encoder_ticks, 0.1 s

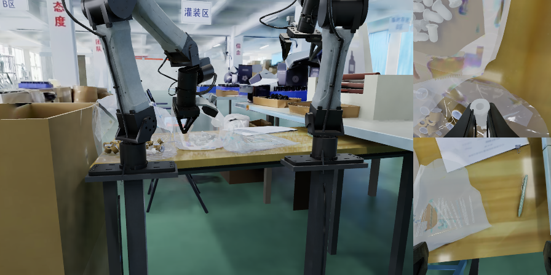R joints -13 77 97 -83 -6 -12, 275 -294 310, 48 0 -88, 2 -100 1, 98. L joints -45 75 44 -46 -17 39, 211 110 77, 36 4 -93, -92 -14 -36, 13. Camera -692 178 220, 97 -15 -19, -15 -99 0
1903,2919,3156,1101,1980,1909,98,1541,2903,2553,1529,1856,2489,13

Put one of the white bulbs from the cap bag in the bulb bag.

1903,2919,3156,1101,1980,1909,98,1483,2967,2606,1602,1777,2762,9
